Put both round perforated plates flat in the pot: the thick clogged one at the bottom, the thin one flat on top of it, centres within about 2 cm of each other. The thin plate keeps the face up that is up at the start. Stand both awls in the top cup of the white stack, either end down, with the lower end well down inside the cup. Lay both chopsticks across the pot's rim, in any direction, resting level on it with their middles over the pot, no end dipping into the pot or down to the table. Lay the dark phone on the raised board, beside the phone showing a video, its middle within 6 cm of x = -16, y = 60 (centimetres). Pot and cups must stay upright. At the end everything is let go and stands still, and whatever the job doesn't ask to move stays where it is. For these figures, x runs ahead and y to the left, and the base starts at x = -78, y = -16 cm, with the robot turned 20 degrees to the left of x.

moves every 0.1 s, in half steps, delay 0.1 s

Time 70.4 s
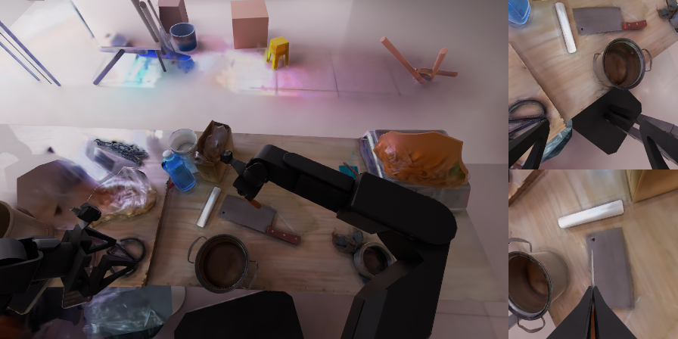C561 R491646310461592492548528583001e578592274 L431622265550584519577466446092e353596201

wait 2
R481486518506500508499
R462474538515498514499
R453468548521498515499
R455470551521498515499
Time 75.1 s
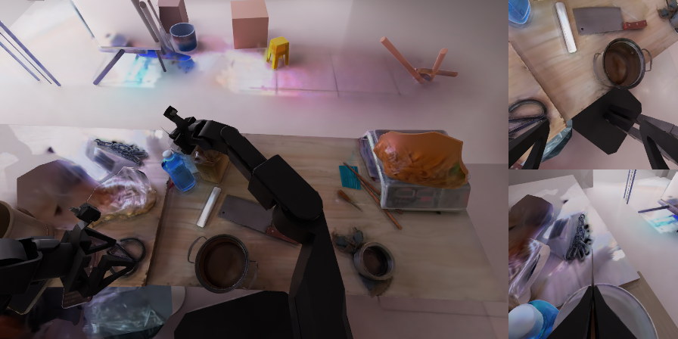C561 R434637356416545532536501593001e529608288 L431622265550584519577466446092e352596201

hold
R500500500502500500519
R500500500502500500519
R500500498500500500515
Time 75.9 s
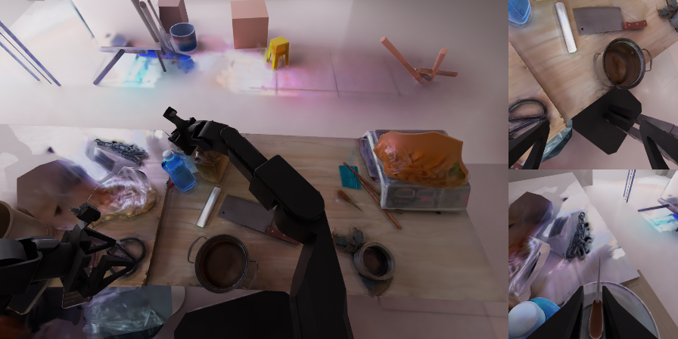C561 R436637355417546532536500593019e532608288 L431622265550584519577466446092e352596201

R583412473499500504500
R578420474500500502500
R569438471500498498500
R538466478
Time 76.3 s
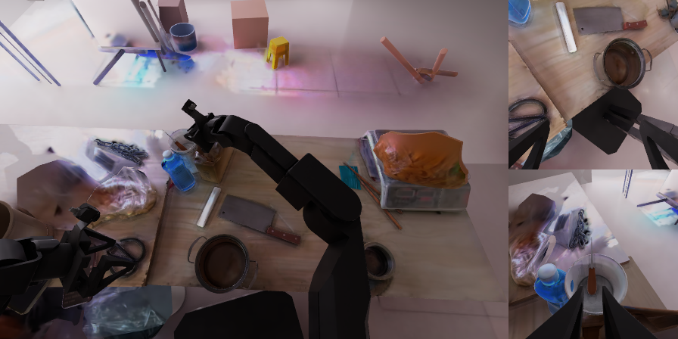C561 R452628351418549531537503593019e549606286 L431622265550584519577466446092e352596200

R542480481499500494500e544502490
R554486482496502491500e548502489
R570488482496502493500
R583510489493504486500
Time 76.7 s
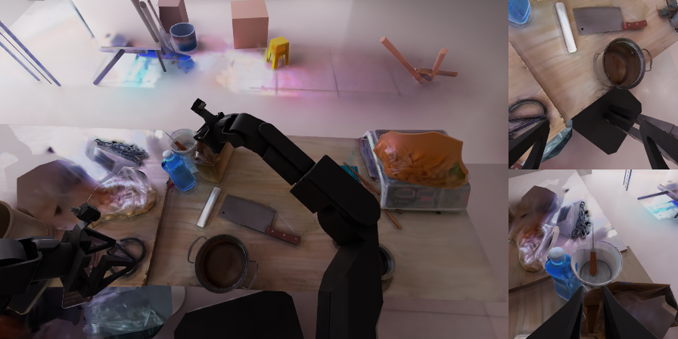C561 R461626348421554530538503593019e559606284 L431622265550584519577466446092e352596201

R578510486493504488500
R570506482493504488500
R573506481493504486500
R574506483495504486500e551502477
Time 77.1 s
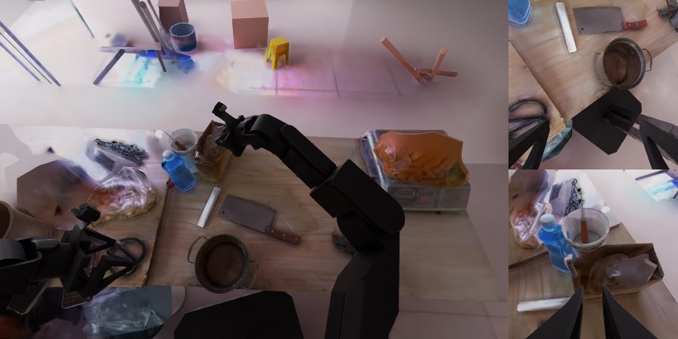C561 R477629346428563529541505591019e569605281 L431622265550584519577466446092e352596200

R574504485495504488500e549504477
R572500484494504490500
R574512485493504486500
R574512483493504488500
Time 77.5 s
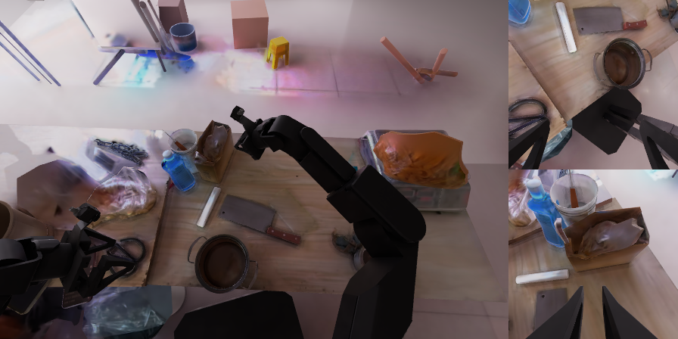C561 R491632343436572528545504589019e578605276 L431622265550584519577466446092e352596200

R574508483493504488500
R574510483493504486500
R574510485493504488500
R572510484493504488500e537504474
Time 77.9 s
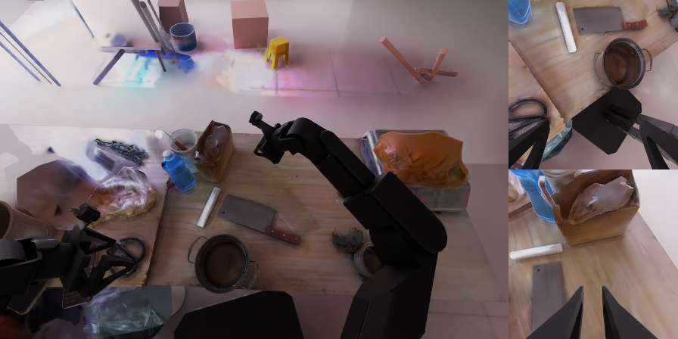C561 R506636340444579526548505588019e586605272 L431622265550584519577466446092e352596200

R572512484493506488500e538504472
R570514484494508490500
R572528483493508488506
R572532483491508487506
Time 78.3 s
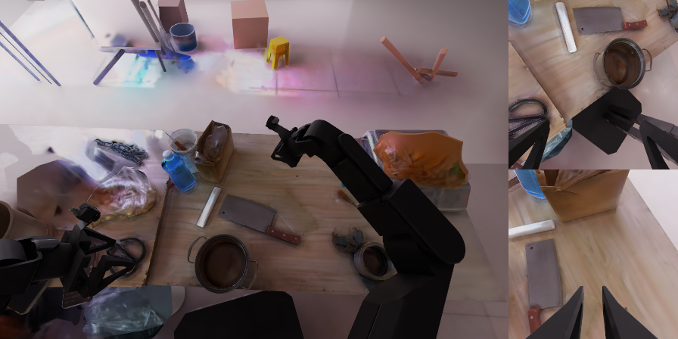C561 R520638338452584524552505585020e593605267 L431622265550584519577466446092e352596200

R570536482489508487506
R570538482489510487500
R570538482491510487505
R573536481489508487500
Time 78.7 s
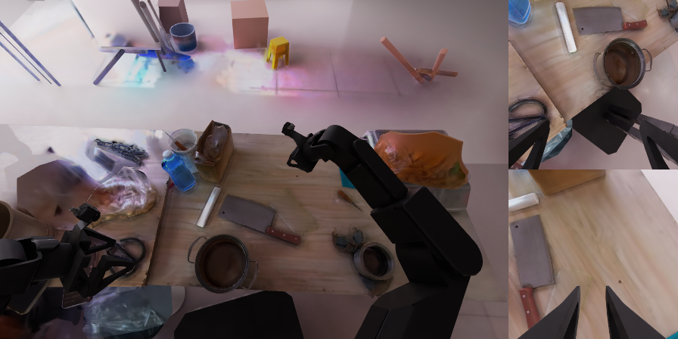C561 R533644335460589521557506582026e598606262 L431622265550584519577466446092e352596200

R573536481489508487505
R574536485491510487500e520486476
R578538484489512487505e520484476
R582530485489512485500
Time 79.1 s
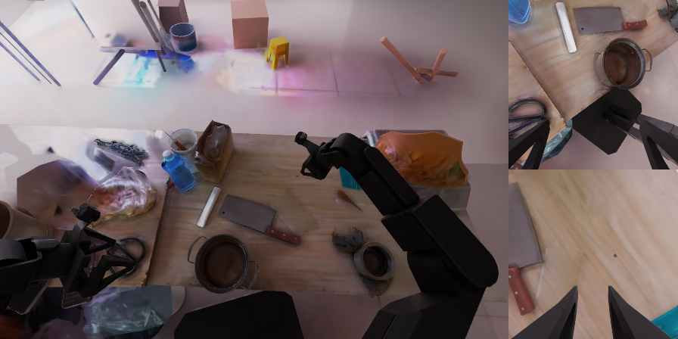C561 R546653331470594515561507579031e602606258 L431622265550584519577466446092e352596200

R576510494495512488500
R577510496495512488500
R582518493493512488505
R586522494493514486505
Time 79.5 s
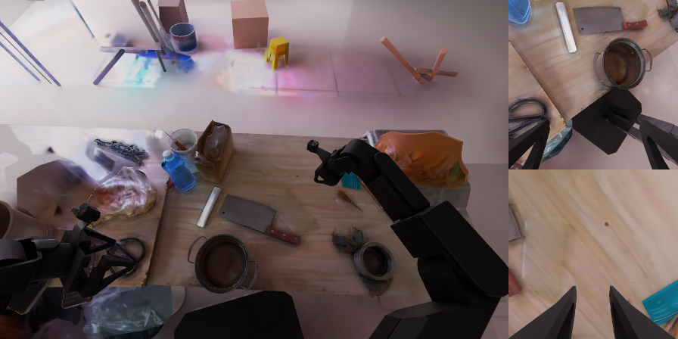C561 R558658328478597510565507575034e605605254 L431622265550584519577466446092e352596200

R586526492493514486506
R585528490491514487500e510484484
R586532486491514487505e507484487
R587524490491514486500
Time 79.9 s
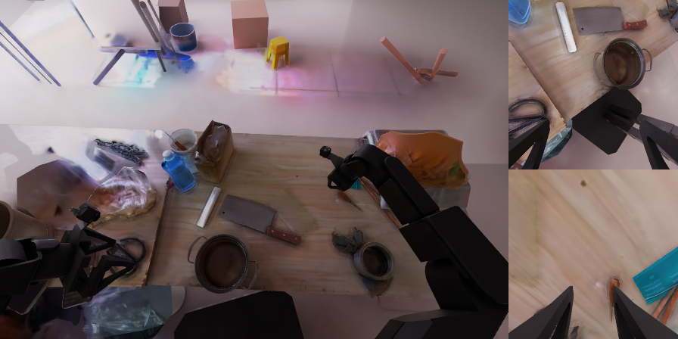C561 R572665325488599505570505571040e607604252 L431622265550584519577466446092e352596200

R556500499498512493500
R545506503499510494500
R543514500500506492500
R548520497498508491500
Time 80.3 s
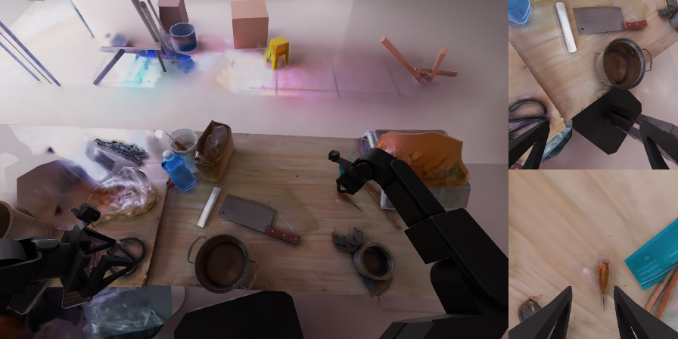C561 R581668324494600502573503568042e608604251 L431622265550584519577466446092e352596200

R537522499498508493500e497488503
R527528498497506495500e492490508
R520518503499504496500
R507500512
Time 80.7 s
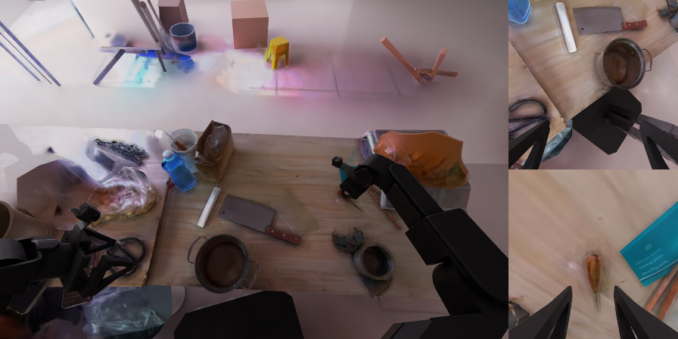C561 R586675322498600499575502566042e607603251 L431622265550584519577466446092e352596200

R503500511
R506506510500502498500
R506510508
R504514507
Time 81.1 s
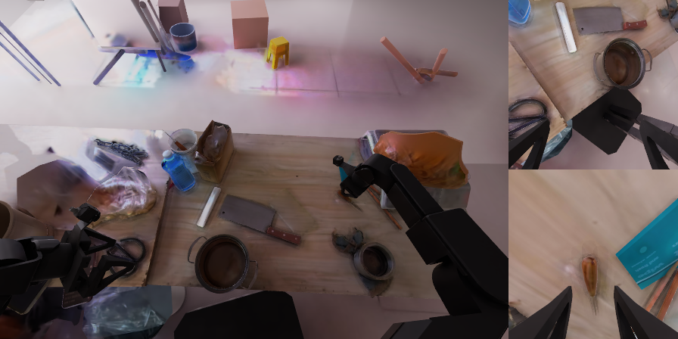C561 R587675323497600501576501565042e607603251 L431622265550584519577466446092e352596200

R505514503e489490512
R506510501e491490510
R507496504
R498480516
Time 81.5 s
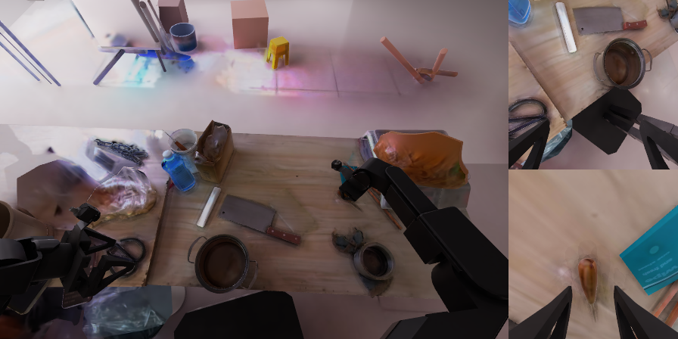C561 R588680322500600498576501565042e606603253 L431622265550584519577466446092e352596200

R499482514
R499482514
R497488512
R499494506
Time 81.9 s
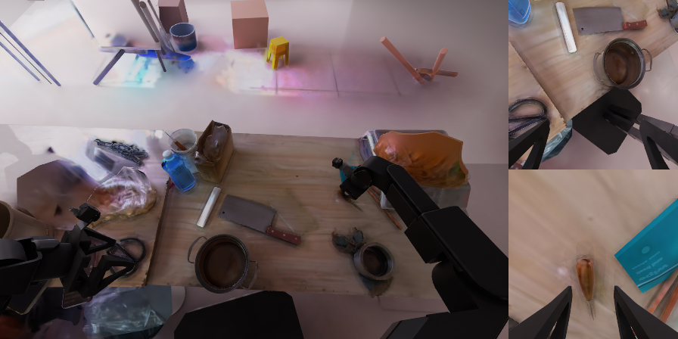C561 R588678323500600500576500565042e606603253 L431622265550584519577466446092e352596200

R498496501
hold
hold
hold
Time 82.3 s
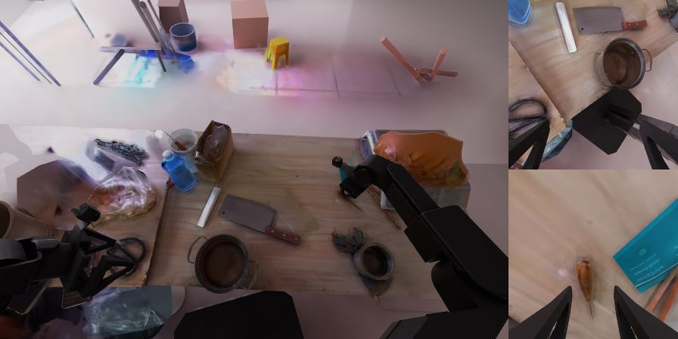C561 R588678324499600501576500565042e606602253 L431622265550584519577466446092e352596200

hold
R491512496500492498500
R484526490500484498500
R486536488499486498500
R488546489495492497500
R495546486493496494500
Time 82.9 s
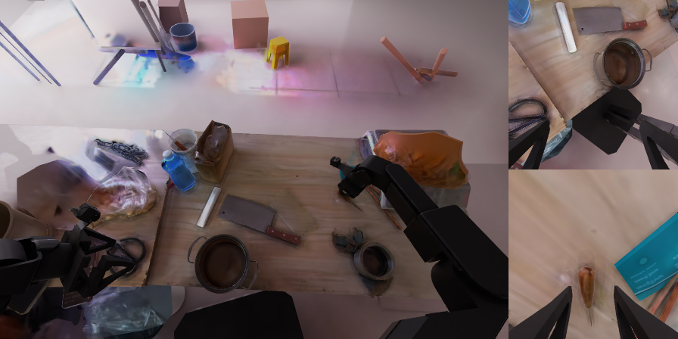C561 R586679325497600504573499569042e605603253 L431622265550584519577466446092e352596200

R501538486493498494500
R505524487
R505522487495498497500
R505522487495498497460
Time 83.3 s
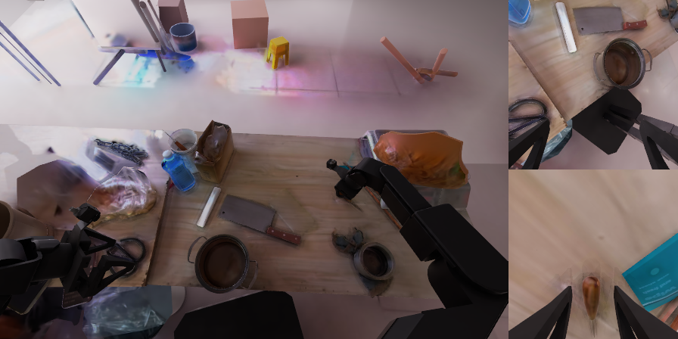C561 R584682325498600503572500570042e604603255 L431622265550584519577466446092e352596200

R505522487495498497460
R505522487495498497471
R505522487495498497486
R507520489495500497486
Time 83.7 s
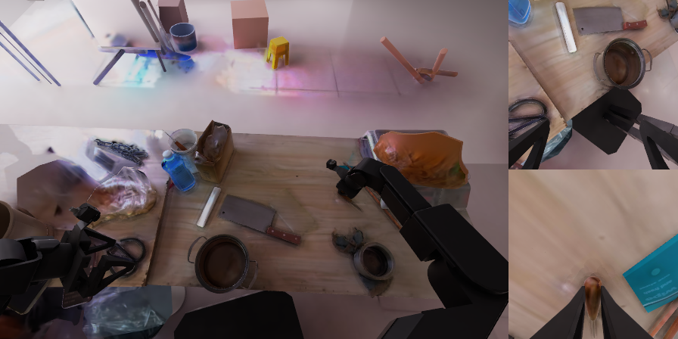C561 R584682325498600503572500570015e604603255 L431622265550584519577466446092e352596200

R507520489495500497486
R494486490497500497490
R485452494498498500490
R455440506506496508490
R434436519513496513490
R426444517513494515490
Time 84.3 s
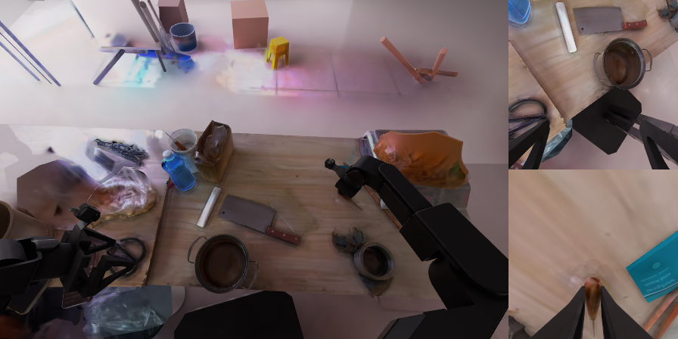C561 R581677324500600501572500570015e605602254 L431622265550584519577466446092e352596200

R424448517513494513490
R422444518513494513490
R413440518513492515490
R413440520513492513490
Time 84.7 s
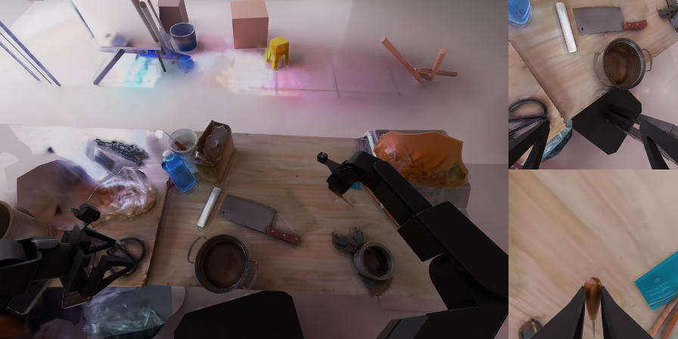C561 R570671326492599507571501570015e604601254 L431622265550584519577466446092e352596200

R415442519513492513490
R416442517513492513490
R418442515513494513490
R418440515513494513490
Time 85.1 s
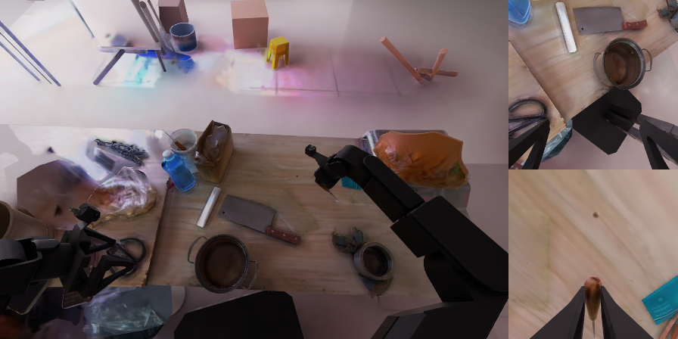C561 R557664329486598513570501571015e602599257 L431622265550584519577466446092e352596200

R418440515511492513490
R418440515511492513490
R420440516513492513490
R421440514513494513490
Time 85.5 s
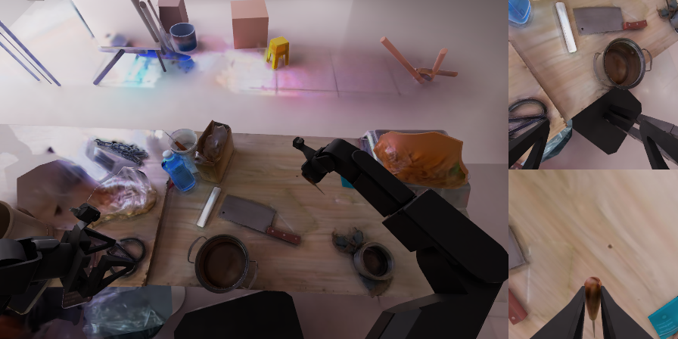C561 R544657332479596518569502573015e599597260 L431622265550584519577466446092e352596200

R421440514513494513490
R417440511513492513490
R417440511513492513490
R419444511511492513490
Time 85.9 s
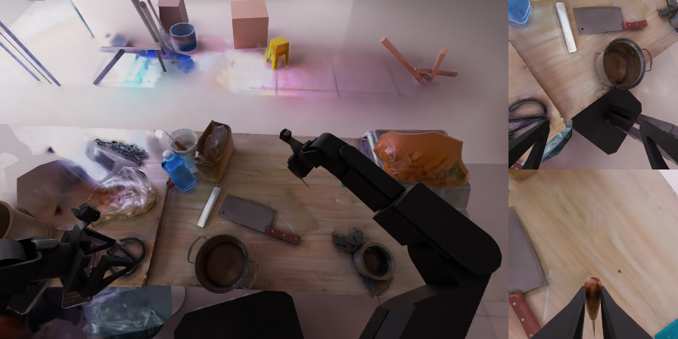C561 R532650335472593524567502574015e594596263 L431622265550584519577466446092e352596200

R419446511511494513490
R419446513513494513490
R419446511513494513490
R419446511513494513490
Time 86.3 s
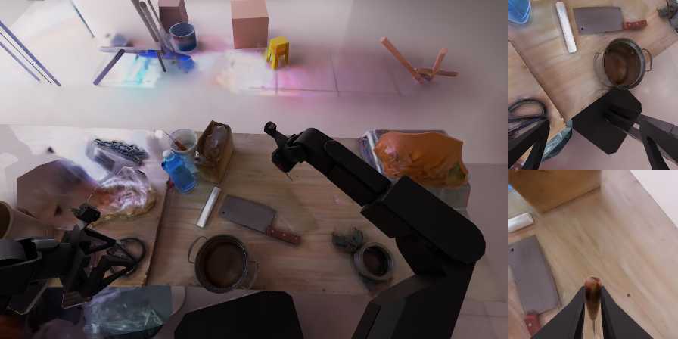C561 R518644338465589529566502575015e589595268 L431622265550584519577466446092e352596200

R420448509511494513490
R421448510511494513490
R422446514513496513490e468504521
R424446515513496513490e466506523
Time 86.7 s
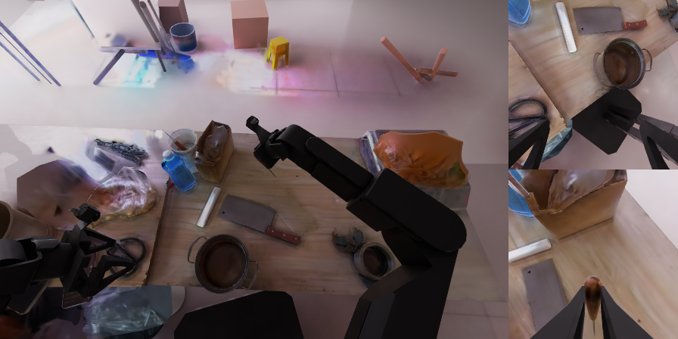C561 R503639340457584533563502577015e582594272 L431622265550584519577466446092e352596200

R426454517511496515490
R432476516508498510490
R434476519508500510490
R432468518510498511490
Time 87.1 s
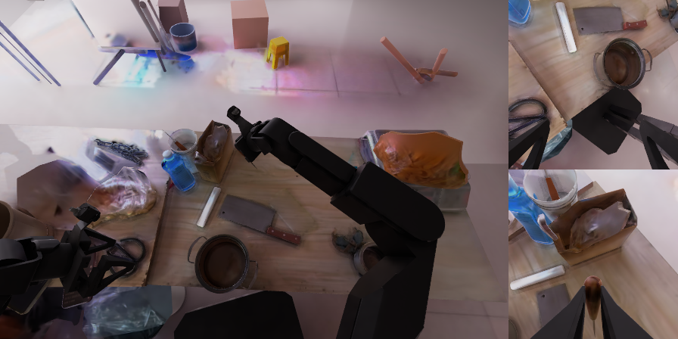C561 R489631343450578538561502579015e575594276 L431622265550584519577466446092e352596200

R432468518509498513490
R432468518509498513490e456512520
R434468519510498511490e456514520
R430472516507498512490
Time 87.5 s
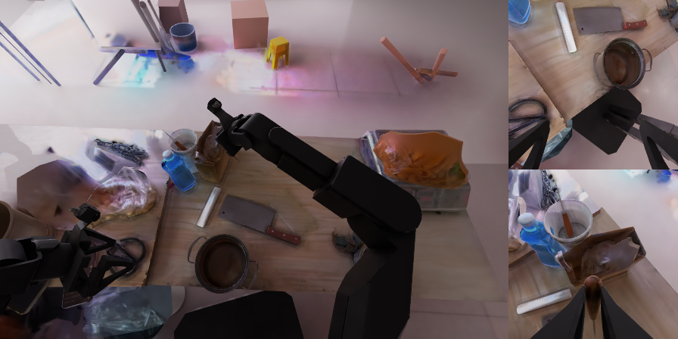C561 R475625346443571542560500580015e566594280 L431622265550584519577466446092e352596200

R432470518509500513490
R435470521509500513490
R437474524507500512490
R438478528507500512490
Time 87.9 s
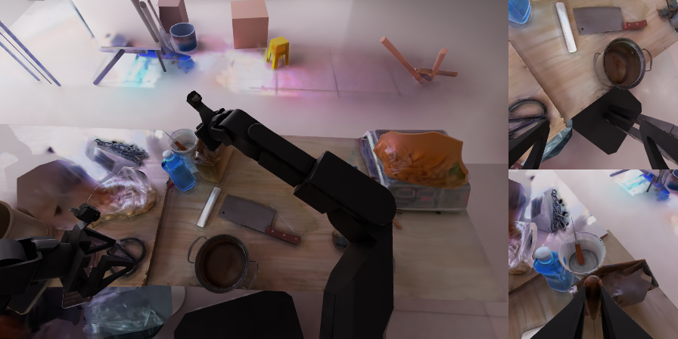C561 R462620348438564545559500581015e557595283 L431622265550584519577466446092e352596200

R437484532509500513490
R441490539507502512490
R443496542505502512490e435524513
R445496548507502512490e432524510
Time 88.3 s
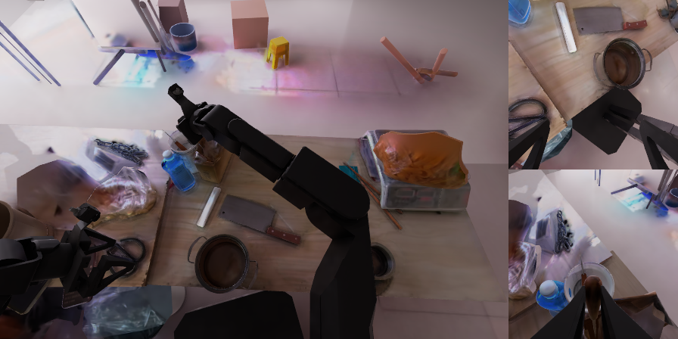C561 R449617354433556548557499582015e545596286 L431622265550584519577466446092e352596200

R443498550504502515490
R457508549505506512490
R464514545505506512490
R484536531501504506490
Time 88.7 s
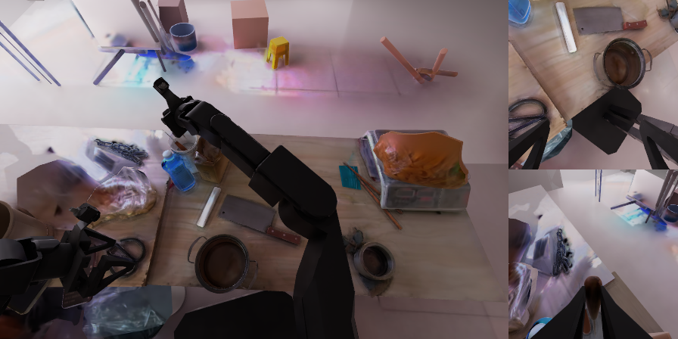C561 R437617361428547551557499582015e532599287 L431622265550584519577466446092e352596200

R497552522
R505556512
R505550505
R502540500
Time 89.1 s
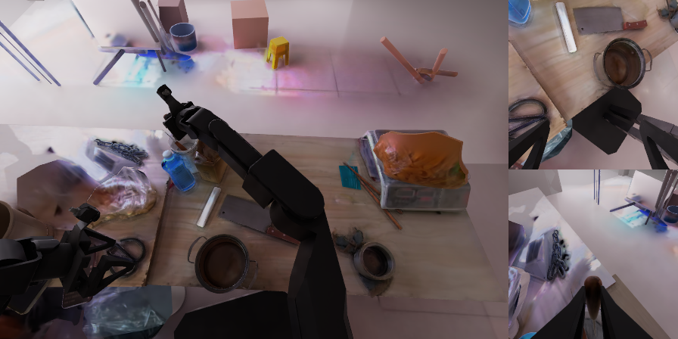C561 R435625364427545552558501581015e528603287 L431622265550584519577466446092e352596200

R504524501
R504520501
R504520501
R504524501e506522501
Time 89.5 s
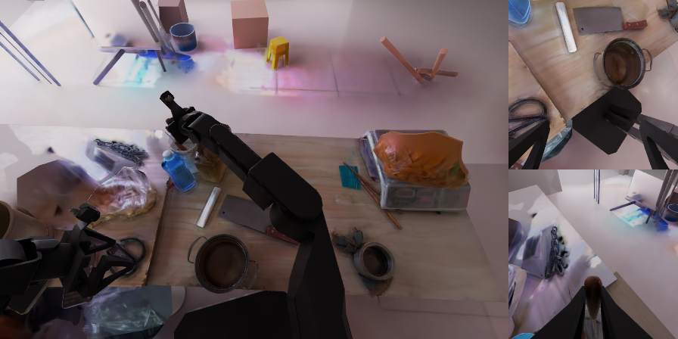C561 R435629364427545552558501581015e528606287 L431622265550584519577466446092e352596200

R504526501
R500518498
R500510498
R500514498
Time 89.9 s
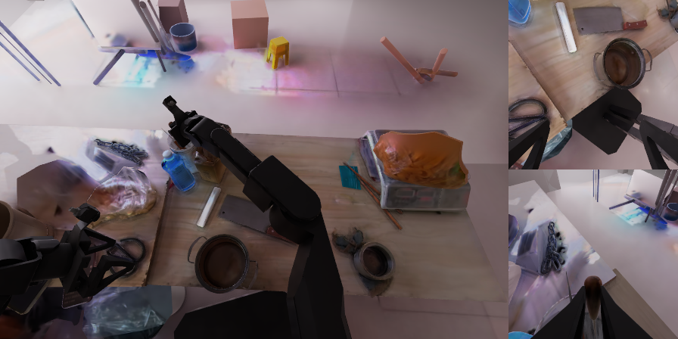C561 R435634365428546552559500581015e528609288 L431622265550584519577466446092e352596200

R502516500
R502516499
R500514498
R500514498
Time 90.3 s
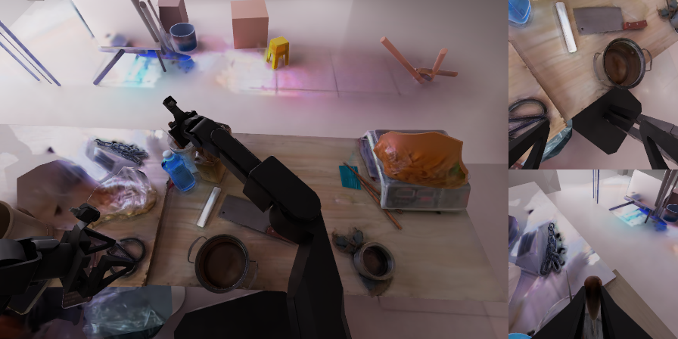C561 R435633365428545553559500581014e528609288 L431622265550584519577466446092e352596200

R500514498
R500514498
R500514498
R500512498
R500510498
R500510498
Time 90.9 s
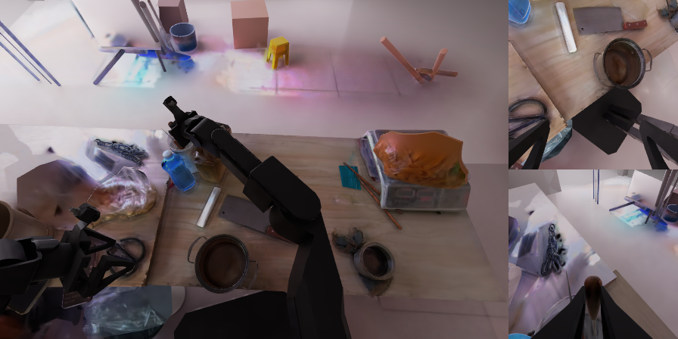C561 R435633365427544552559501581014e528609288 L431622265550584519577466446092e352596200

R500510498500500500519
R500510498500500500519
R502508499498500500516
R501484502
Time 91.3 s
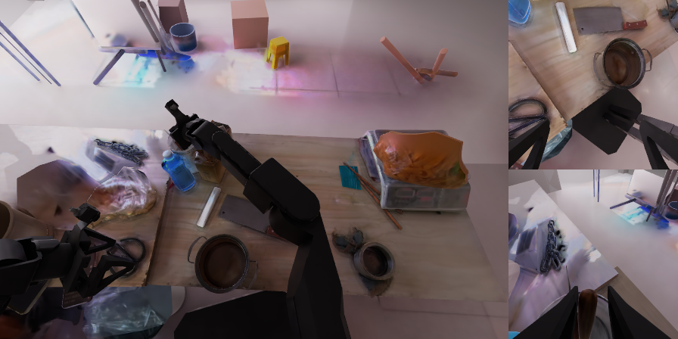C561 R435638364428546552559502581030e528611288 L431622265550584519577466446092e352596200

R518448492
R536430478
R557404460506496501500
R567390455505498503500
